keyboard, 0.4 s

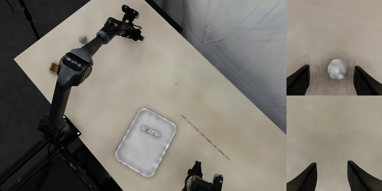R 197 926 -141, 10 99 -3, -28 0 -96, 39. L -50 988 566, 28 85 44, 85 -1 -52, 56. Camera 1023, 0 97 23, 100 0 0

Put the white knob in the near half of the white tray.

L> d3 f9 w4
